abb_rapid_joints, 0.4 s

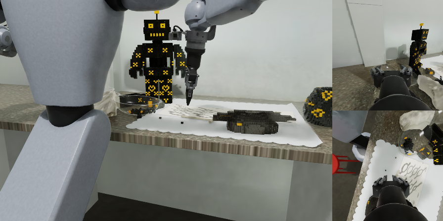R joints -133 -4 91 132 4 -28 -74, 285 -272 82, 8 12 -99, 96 26 11, 25. L joints 100 -62 -73 -135 -40 35 22, 416 330 221, 92 -26 -29, -27 -96 -1, 90. Camera -607 -448 270, 93 27 -24, 28 -96 0
T_ROB_R: MoveAbsJ [-132.6,-3.5,90.9,132.2,4.4,-28.2,-73.6], vmax, fine, tool0;
T_ROB_R: g_MoveTo 24.7;
T_ROB_L: MoveAbsJ [100.1,-61.5,-73.0,-135.4,-39.8,34.7,22.3], vmax, fine, tool0;
T_ROB_L: g_MoveTo 89.8;

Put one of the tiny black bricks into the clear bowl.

T_ROB_R: MoveAbsJ [-135.2,-12.2,88.4,131.9,0.4,-29.6,-74.4], vmax, fine, tool0;
T_ROB_R: g_MoveTo 23.6;
